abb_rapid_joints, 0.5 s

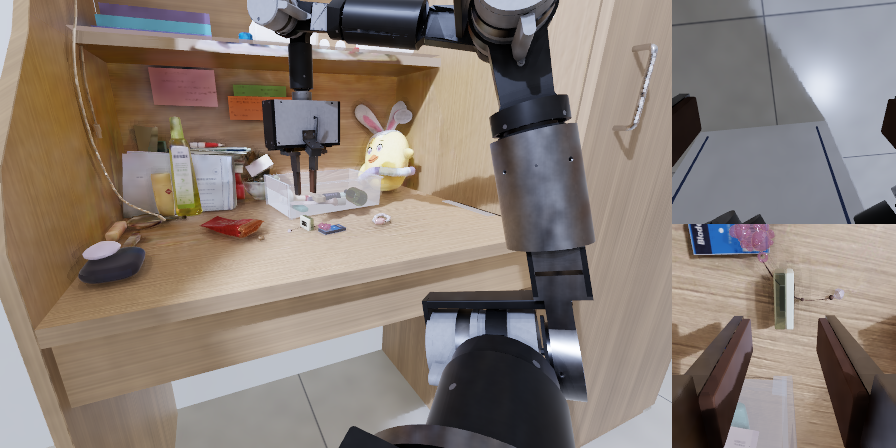R joints 74 81 -81 -65 -11 -100 33, 457 -568 88, 0 0 -100, 47 88 0, 27. L joints -5 101 -61 -111 -132 142 -12, 328 266 -100, 0 6 -100, -71 70 4, 74. Torso joints 68. Base. Head -62 17. Camera 92 -40 215, 46 -83 -31, -87 -49 -1
T_ROB_R: MoveAbsJ [73.5,81.3,-80.7,-64.9,-11.2,-99.8,32.6], vmax, fine, tool0;
T_ROB_R: g_MoveTo 27.1;
T_ROB_L: MoveAbsJ [-5.3,100.9,-60.7,-111.2,-132.1,142.3,-11.8], vmax, fine, tool0;
T_ROB_L: g_MoveTo 74.0;
Set_torso [68.1];
Set_base [0.0,0.0,0.0];
Set_head [-61.9,17.1];

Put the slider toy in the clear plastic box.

T_ROB_R: MoveAbsJ [74.1,80.7,-81.0,-70.5,-11.5,-94.8,33.2], vmax, fine, tool0;
T_ROB_R: g_MoveTo 27.4;
Set_head [-61.8,17.1];
